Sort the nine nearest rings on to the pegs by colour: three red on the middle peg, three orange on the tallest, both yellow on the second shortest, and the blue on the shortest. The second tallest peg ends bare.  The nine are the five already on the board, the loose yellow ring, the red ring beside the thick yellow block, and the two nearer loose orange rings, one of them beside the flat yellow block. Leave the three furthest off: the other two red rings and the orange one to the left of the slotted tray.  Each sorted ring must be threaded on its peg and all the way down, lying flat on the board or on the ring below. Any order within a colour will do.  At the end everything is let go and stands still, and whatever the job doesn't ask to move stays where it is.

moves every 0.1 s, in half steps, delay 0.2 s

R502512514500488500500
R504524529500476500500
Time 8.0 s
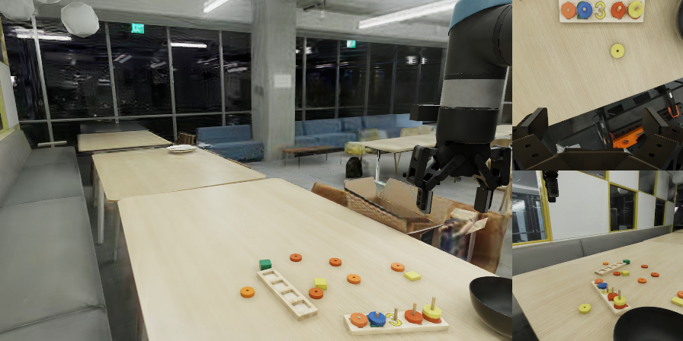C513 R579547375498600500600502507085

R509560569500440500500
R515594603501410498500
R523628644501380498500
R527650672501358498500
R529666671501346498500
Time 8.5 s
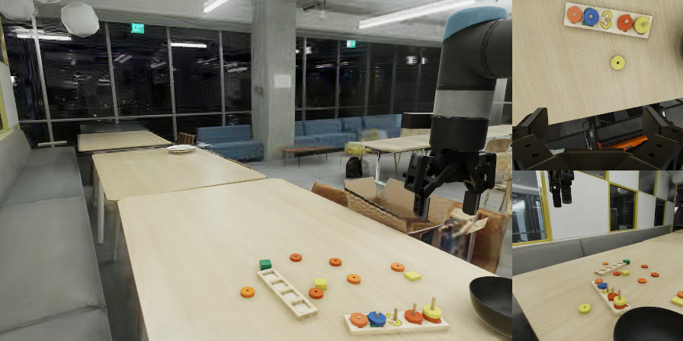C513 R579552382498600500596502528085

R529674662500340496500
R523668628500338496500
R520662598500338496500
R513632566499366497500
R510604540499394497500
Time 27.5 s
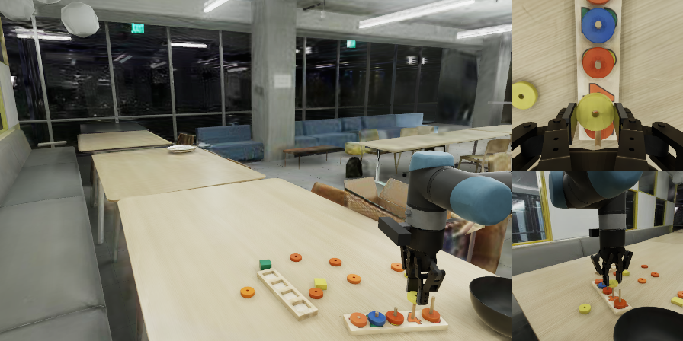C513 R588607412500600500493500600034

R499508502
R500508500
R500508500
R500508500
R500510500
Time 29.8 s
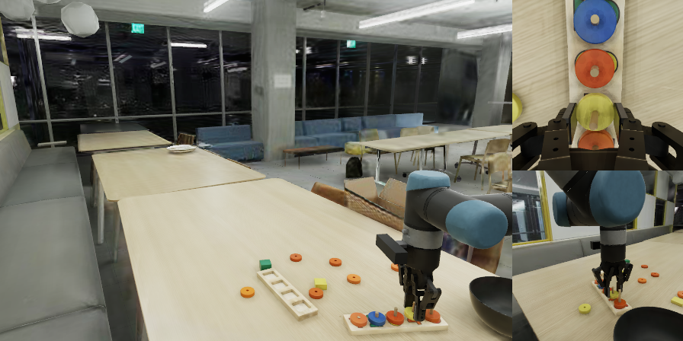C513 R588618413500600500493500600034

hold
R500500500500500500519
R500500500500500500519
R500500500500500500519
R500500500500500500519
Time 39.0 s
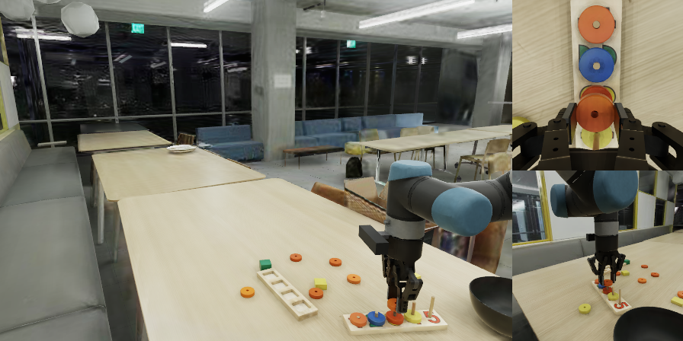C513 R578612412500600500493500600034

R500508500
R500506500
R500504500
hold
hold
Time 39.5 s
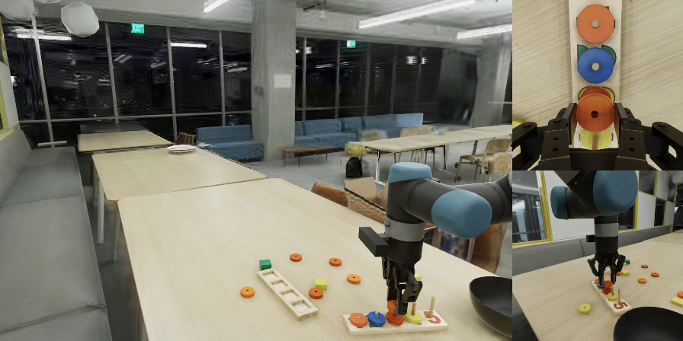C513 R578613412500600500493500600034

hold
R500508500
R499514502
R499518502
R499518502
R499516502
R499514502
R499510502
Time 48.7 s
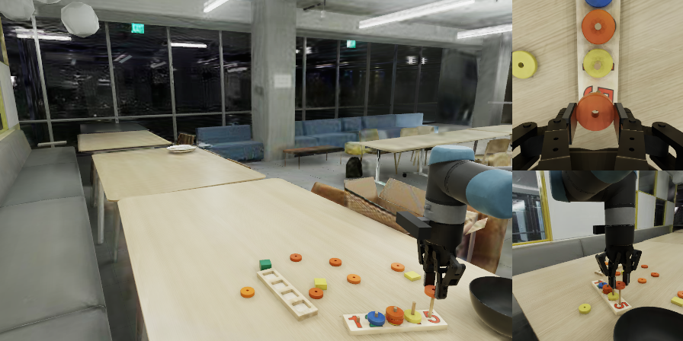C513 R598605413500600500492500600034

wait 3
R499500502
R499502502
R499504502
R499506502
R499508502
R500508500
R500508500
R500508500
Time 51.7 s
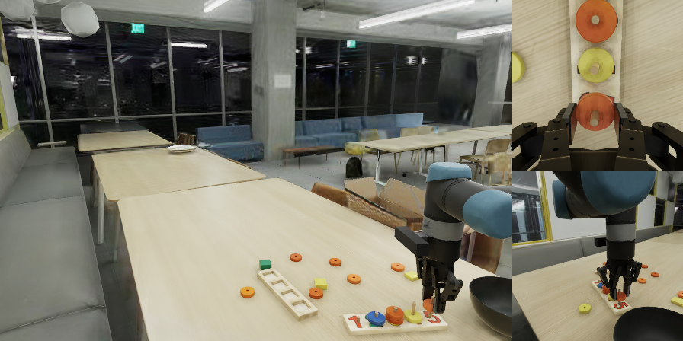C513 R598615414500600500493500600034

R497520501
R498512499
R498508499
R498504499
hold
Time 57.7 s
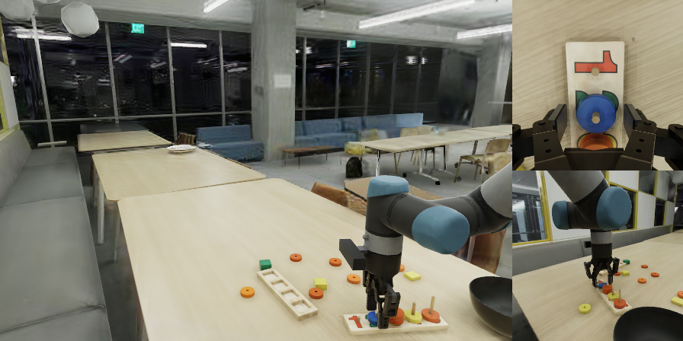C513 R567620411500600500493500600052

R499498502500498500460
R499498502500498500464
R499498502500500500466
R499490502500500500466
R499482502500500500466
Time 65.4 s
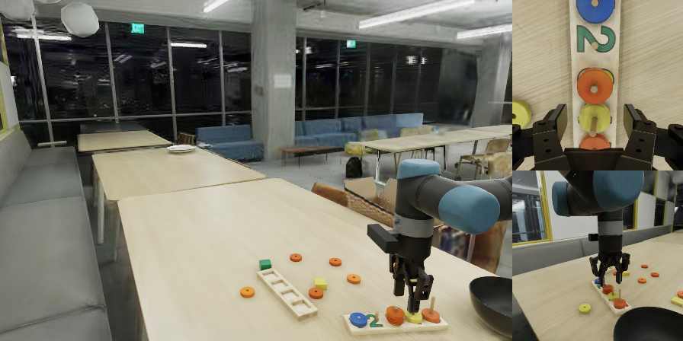C513 R583612413500600499491501600052

R516500499
R512500499
R507500499
R504498500
R504498500
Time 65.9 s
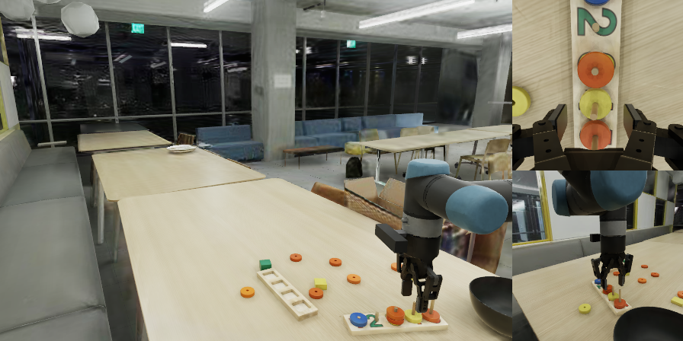C513 R587612413500600499491501600052

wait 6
R498510499
R498518499500502500500
R498532499
R498544499
R498544499
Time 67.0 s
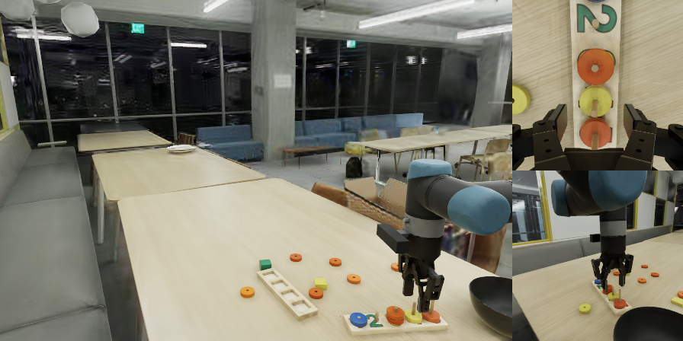C513 R588612413500600500492500600052

R498542499
R498532499
R498524499
R499518497
R499514497
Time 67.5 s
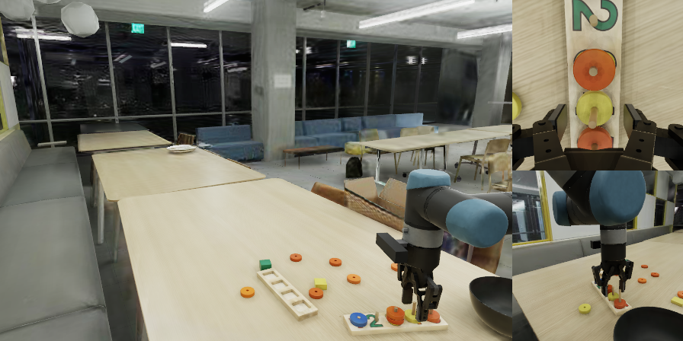C513 R588618413500600500493500600052

R499512497
R499508497
R498506499
R498506499
R498504499
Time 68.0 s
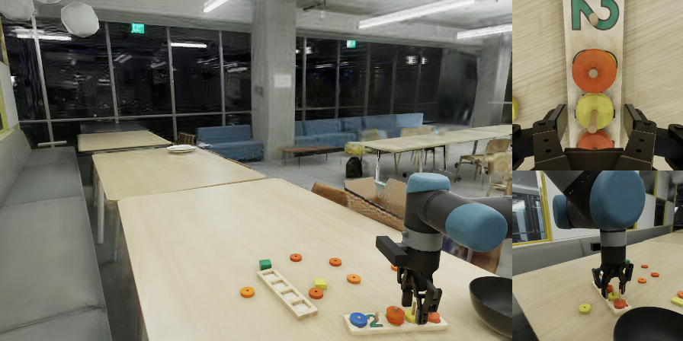C513 R588619413500600500493500600052

R498504499
hold
hold
hold
hold
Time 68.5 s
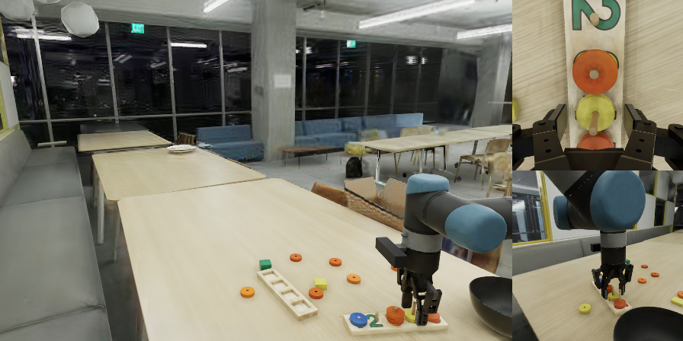C513 R588620413500600500493500600052

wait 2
R502498501502500501460
R502498501502500501460
R502498501502500501460
R500498500500500500460
R501500498500500500463
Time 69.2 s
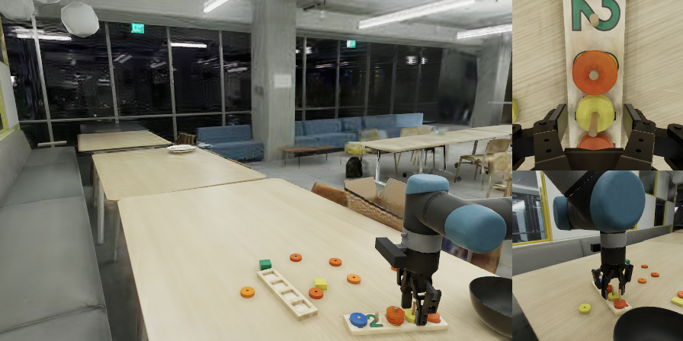C513 R588620413500600500492500600044

R501500498500500500467
R501492498500500500467
R501482498500500500467
R500456500
R500432500
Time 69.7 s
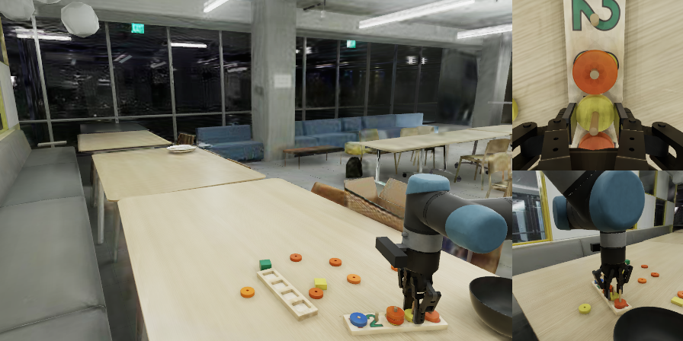C513 R588619413500600500492500600034

R499412502
R499398502
R487412500
R472428498
R430462493
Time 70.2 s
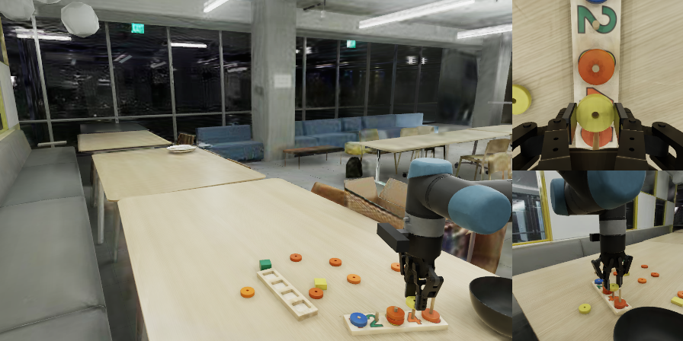C513 R588610413500600500492500600034

R393490491
R385526490
R388554489
R413558492
R436554494
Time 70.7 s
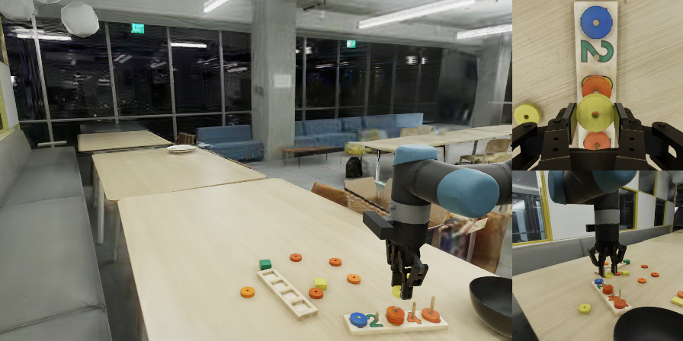C513 R578605412500600500492500600034

R457542497
R470530499
R480520500
R487512500
R493506501
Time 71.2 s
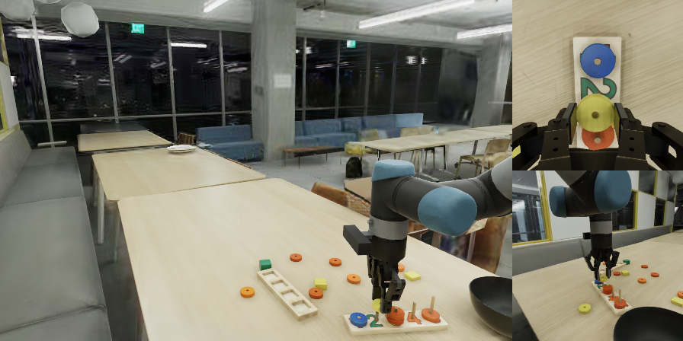C513 R569612411500600500492500600034

R495504502
R496502503
R497502501
hold
hold
hold
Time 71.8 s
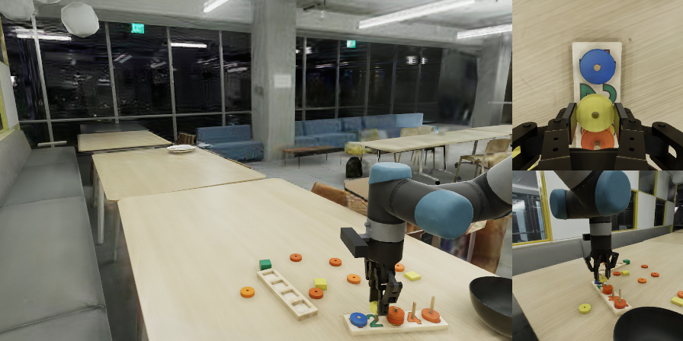C513 R568613411500600500492500600034

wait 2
R500502500
R502502501
R502504501
R502506501
R501508498
R501510498
R501512498
R502512496
R502512496
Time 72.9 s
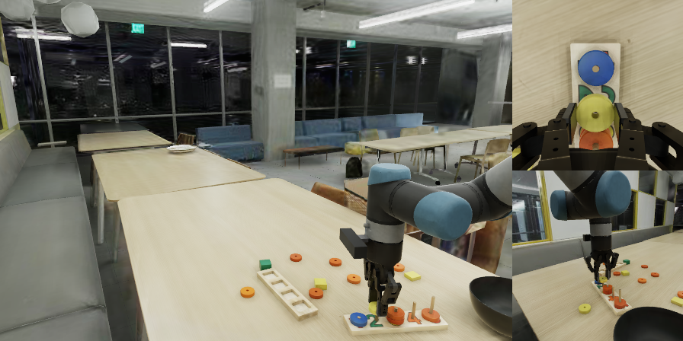C513 R567614411500600500492500600034

R502512496
R502510496
R502510496
R502508496
R502506496
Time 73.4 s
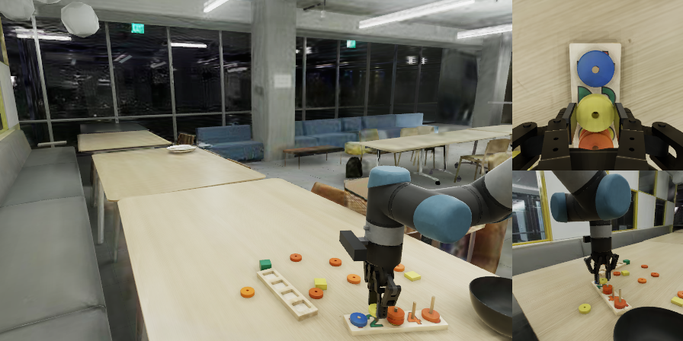C513 R567615411500600501492499600034

R502504496
R502504496
R502502496
R501502498
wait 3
R501506503
R501514503
R501518503
R500520504
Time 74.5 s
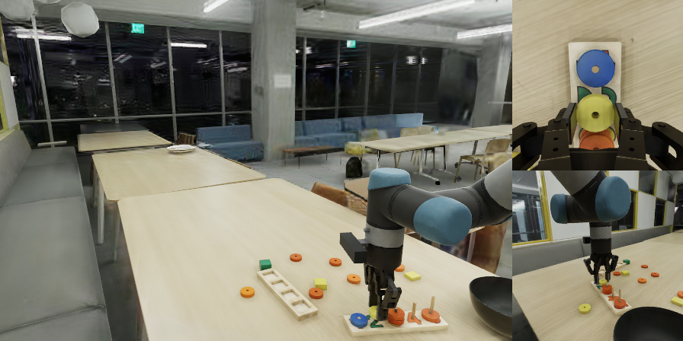C513 R567616411500600500492500600034

R500518504
R500516504
R501512503
R501508503
R501504503
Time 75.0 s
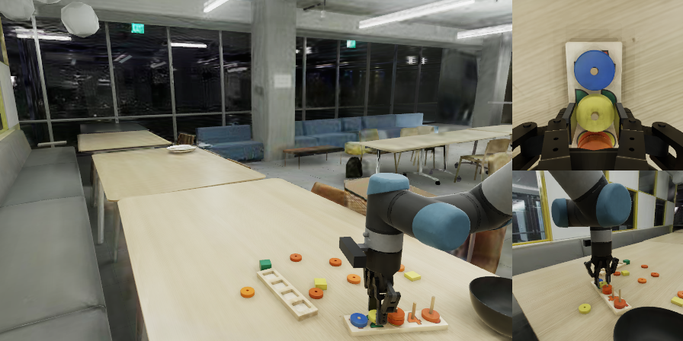C513 R567619411500600500492500600034

hold
hold
R499500502500500500519
R500500500500500500519
R500498500500500500519
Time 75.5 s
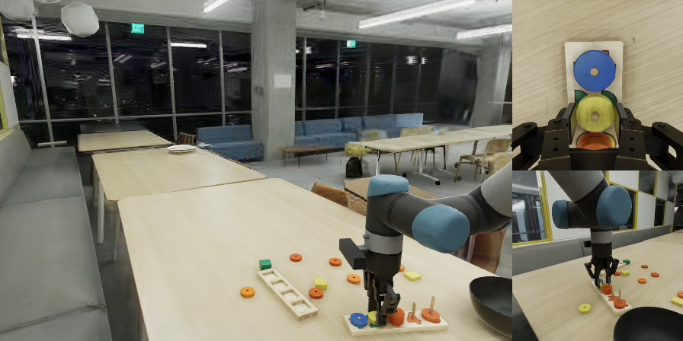C513 R567619411500600500492500600034

R500498500500500500519
R500490500500500500512
R500480500
R509454491
R518428482500498500500
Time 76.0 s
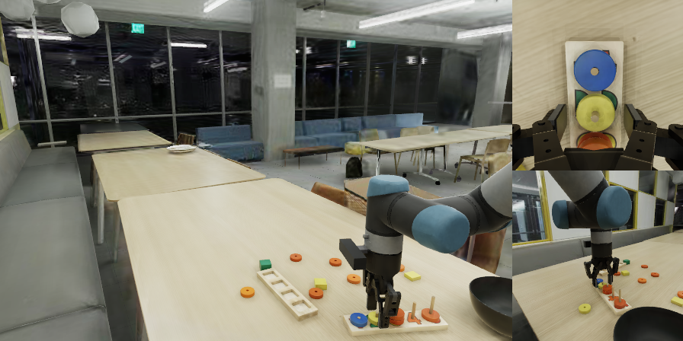C513 R567619411500600500492500600053

R546426453
R573430426
R601448395
R623462372
R610490384
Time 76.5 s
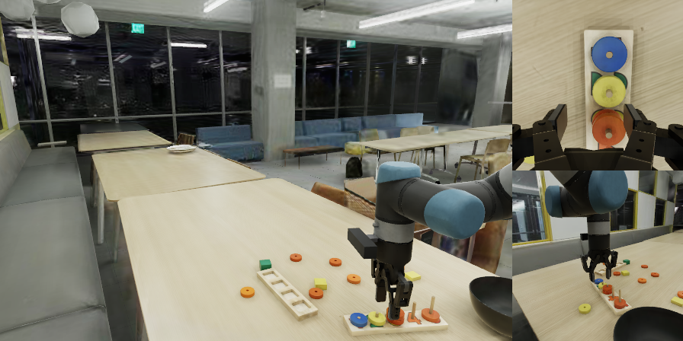C513 R572611406500600500492500600052

R592512400
R565524429
R543528452
R527524471
R518518482
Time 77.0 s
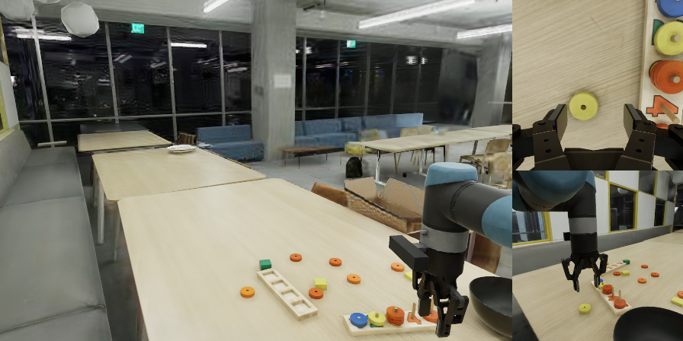C513 R587609391500600500491500600052

R510512489
R505506494
R503502495
hold
hold
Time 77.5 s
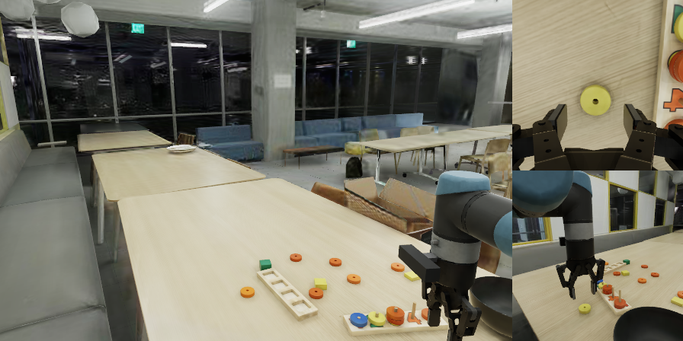C513 R590612388500600499491501600052

hold
hold
hold
hold
hold
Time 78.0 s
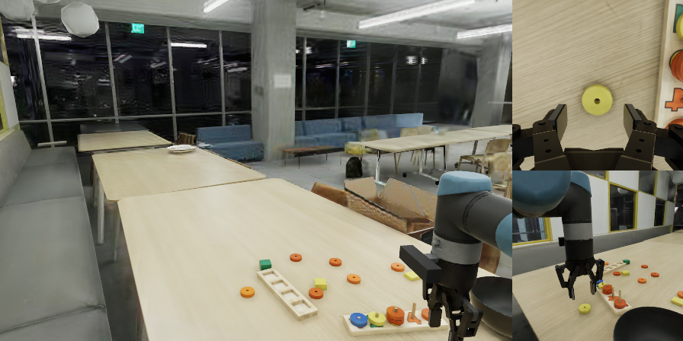C513 R590612388500600500491500600052

R501510503
R502518505
R503538504
R503556504
R502556501
R500554500
R500542500
R500532500
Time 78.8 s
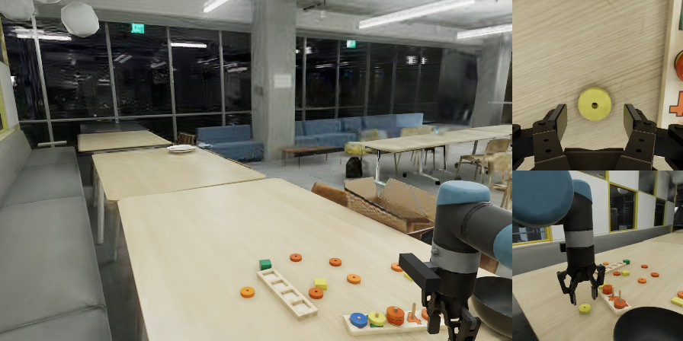C513 R590617388500600500491500600052

R501522498
R501518498
R501512498
R501508498
R500506500
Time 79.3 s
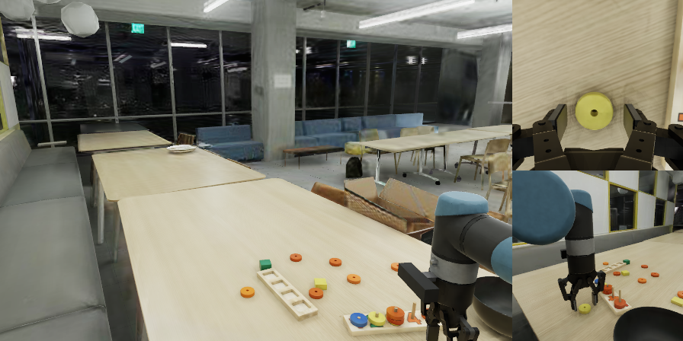C513 R590622388500600500491500600052

R500504500
hold
hold
hold
hold
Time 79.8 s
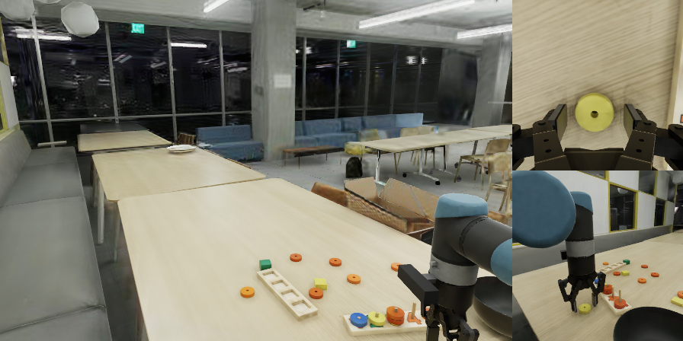C513 R591623388500600500491500600052

hold
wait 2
R500498500500500500460
R500498500500500500460
R500498500500500500460
R500498500500500500460
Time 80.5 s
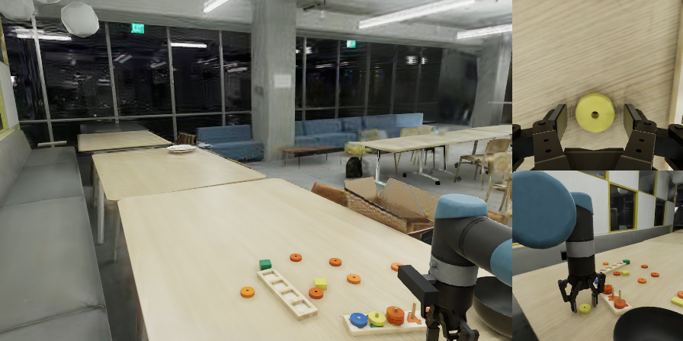C513 R591623388500600500491500600052

R499498502502500501464
R500500500502500501466
R499490502500500500466
R500482500500500500466
R500456500
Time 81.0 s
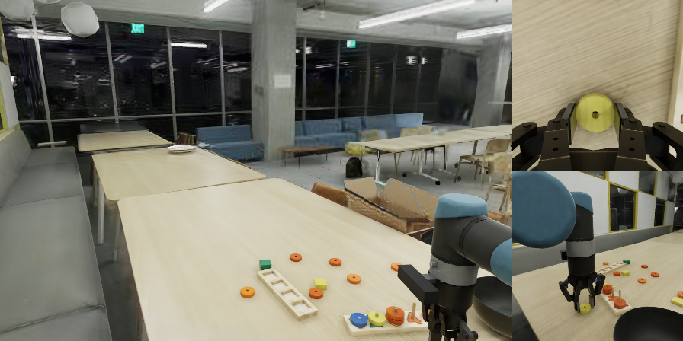C513 R591623388500600500491500600034

R500432500
R489422508
R480418519
R449432547
R424446572
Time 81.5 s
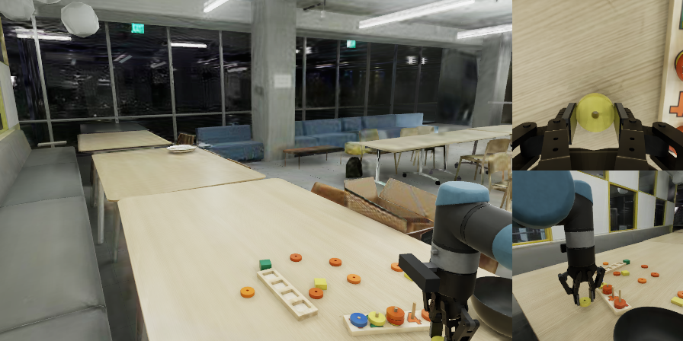C513 R590616389500600500492500600034

R395466601
R373480619
R385504607
R403522587
R431532560
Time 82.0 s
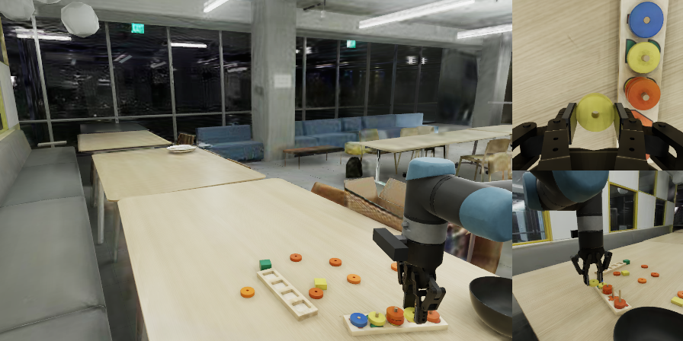C513 R581608398500600500492500600034

R452534539
R470528526
R480522515
R487516509
R491510505
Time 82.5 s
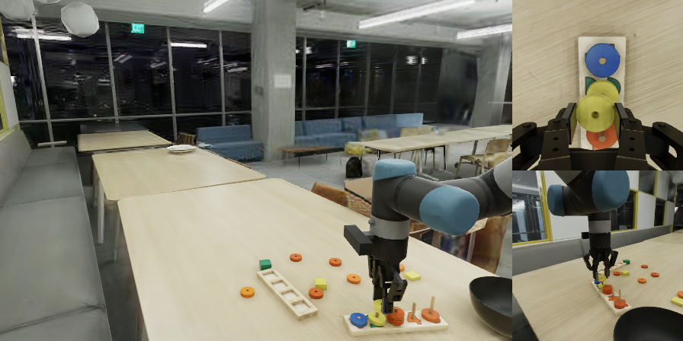C513 R569611409500600500492500600034

R495508502
R496506500
R496504500
R498504499
hold
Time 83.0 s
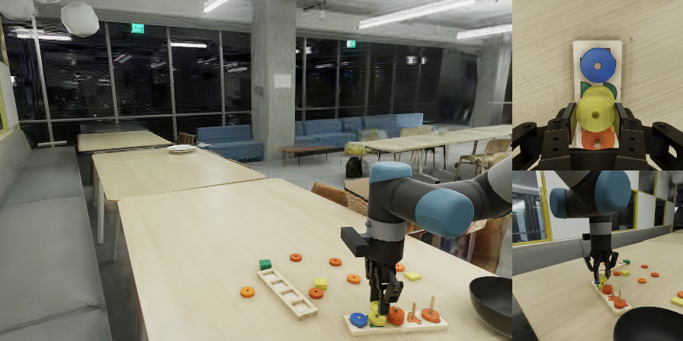C513 R568612411500600500492500600034

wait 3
R500502500
hold
R500506500
R500506500
R500508500
R500510500
R500510500
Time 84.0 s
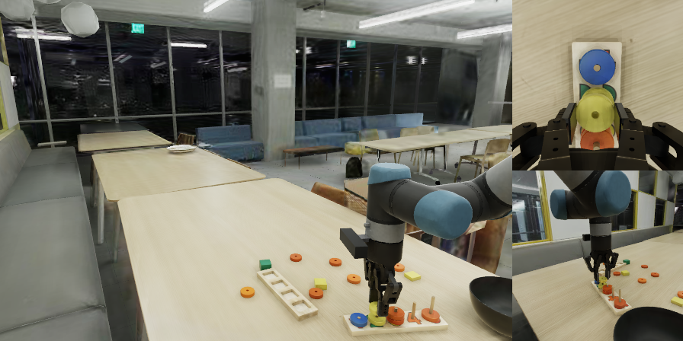C513 R567613411500600500492500600034

R501510498
R501510498
R501510498
R501510498
R501508498
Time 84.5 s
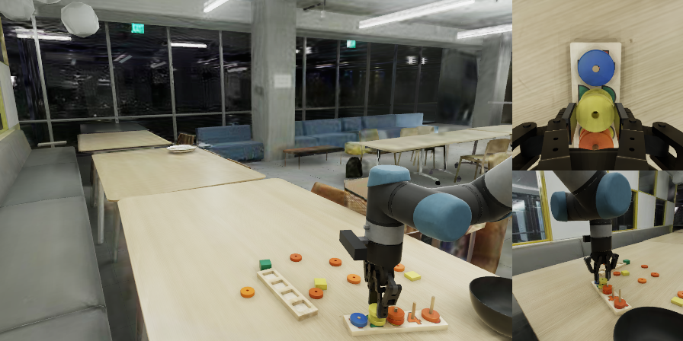C513 R567614411500600500492500600034

R501506498
R502506496
R502504496
R501502498
R501502498
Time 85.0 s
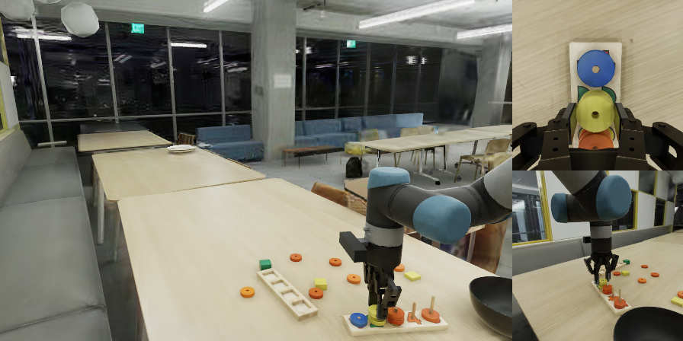C513 R567615411500600500492500600034

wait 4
R499504502
R498508504
R498508504
R498506504
R499502502
hold
hold
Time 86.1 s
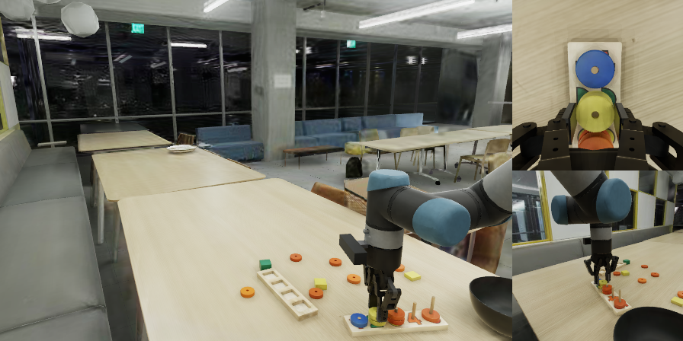C513 R567617411500600500492500600034

hold
R499498502500500500518
R499498502500500500518
R499498502500500500518
R499500502500500500518
R500490500500500500512
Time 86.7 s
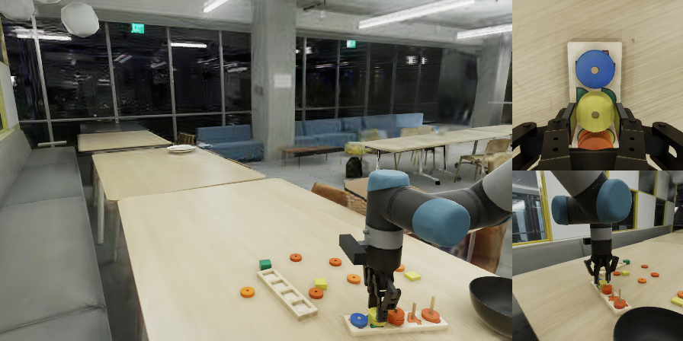C513 R567617411500600500492500600034

R500482500
R491468509500488500500
R480454519500476500500
R450454549502440501500
R425458575502408501500
